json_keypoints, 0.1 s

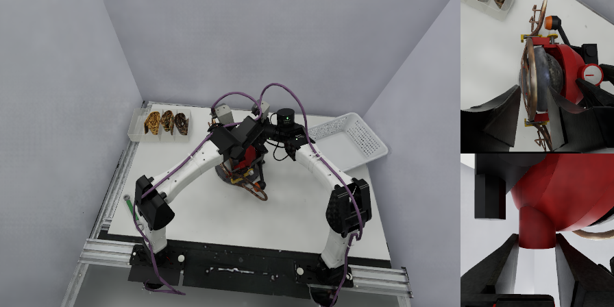R 452 15 230, 45 81 -37, -88 48 -1, 42. L 379 100 268, 75 33 -57, 49 -86 15, 36. Camera -130 46 985, 53 3 -84, 9 -100 2
{"right": {"points": [397.5, -82.5, 274.1, 479.1, -0.2, 230.1, 424.8, 29.9, 229.4]}, "left": {"points": [288.1, 60.2, 335.7, 392.3, 76.1, 271.8, 364.8, 124.3, 263.6]}}

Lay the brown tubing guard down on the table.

{"right": {"points": [397.6, -82.5, 274.1, 472.6, 3.4, 230.0, 431.2, 26.3, 229.4]}, "left": {"points": [301.1, 59.3, 312.8, 402.8, 82.0, 248.2, 376.8, 124.0, 241.3]}}
